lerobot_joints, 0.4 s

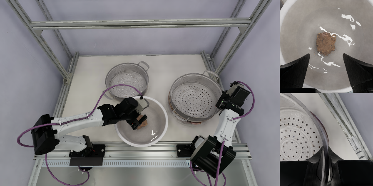R joints -38 58 42 -28 -10 -4, 238 -456 153, 66 -29 -69, -47 -88 -7, 9. L joints -62 73 49 -24 -4 -5, 163 24 129, 37 -54 -76, -82 -57 0, 84. Camera -165 -16 953, 51 2 -86, 1 -100 -2
{"right_j1.pos": -38.0, "right_j2.pos": 58.2, "right_j3.pos": 41.6, "right_j4.pos": -27.9, "right_j5.pos": -9.6, "right_j6.pos": -4.0, "right_grip.pos": 11, "left_j1.pos": -62.3, "left_j2.pos": 73.2, "left_j3.pos": 48.7, "left_j4.pos": -24.5, "left_j5.pos": -4.0, "left_j6.pos": -4.7, "left_grip.pos": 99}

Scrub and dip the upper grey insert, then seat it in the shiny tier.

{"right_j1.pos": -39.1, "right_j2.pos": 49.2, "right_j3.pos": 38.3, "right_j4.pos": -22.6, "right_j5.pos": -12.6, "right_j6.pos": -1.3, "right_grip.pos": 0, "left_j1.pos": -62.3, "left_j2.pos": 73.2, "left_j3.pos": 48.7, "left_j4.pos": -24.5, "left_j5.pos": -4.0, "left_j6.pos": -4.7, "left_grip.pos": 100}
